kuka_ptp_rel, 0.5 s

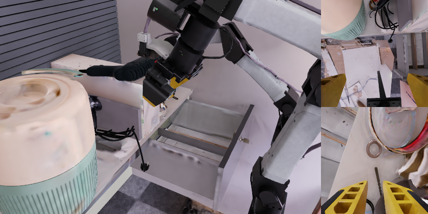R joints -1 143 126 -67 -5 -118, 507 -197 34, 10 10 -99, 87 47 14, 22. L joints 12 77 97 -84 7 13, 272 249 314, 46 -1 -89, -3 -100 0, 94. Camera 16 721 591, 42 -75 -51, -87 -49 0

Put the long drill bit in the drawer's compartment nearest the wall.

R: PTP_REL {A1 0.43, A2 0.78, A3 -3.37, A4 4.44, A5 0.08, A6 0.43}
R: GRIP(21.0)
